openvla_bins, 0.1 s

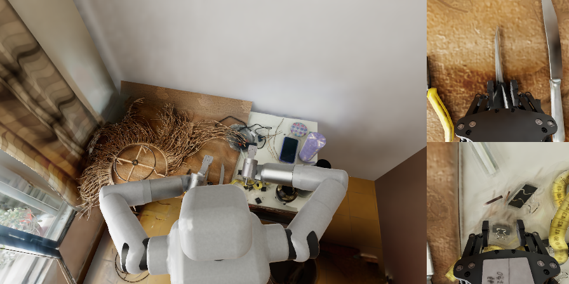R 169 170 1292, 8 22 97, 98 19 -12, 39. L -40 206 1280, 12 12 99, 96 25 -15, 24. Camera 1224, 0 -50 -86

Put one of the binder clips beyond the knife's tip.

128 129 130 128 128 128 146 128 128 128 128 128 128 0
